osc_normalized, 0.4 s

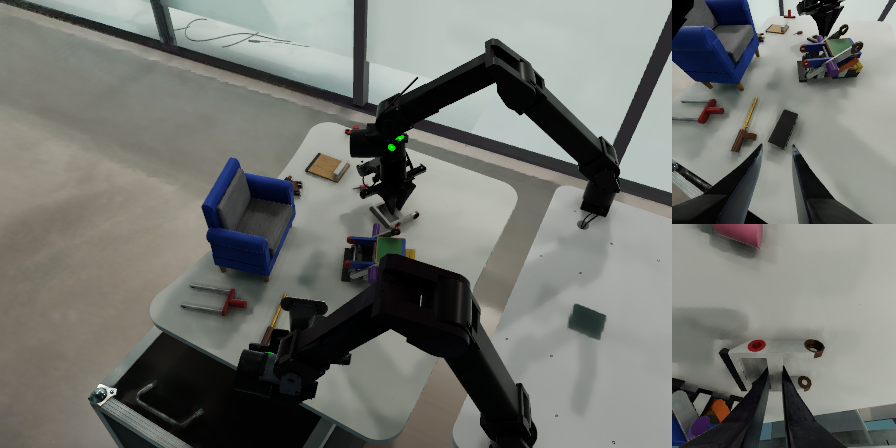R 392 -129 19, -16 9 -98, -51 -86 1, 14. L 383 285 78, 33 -75 -58, -93 -36 -7, 32. Camera 58 757 1024, 32 -58 -75, -88 -48 0

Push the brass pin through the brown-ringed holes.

[0.000, 0.000, 0.000, 0.000, 0.000, 0.000, 1.00, 0.246, 0.187, -0.097, -0.026, -0.048, -0.123, 0.24]
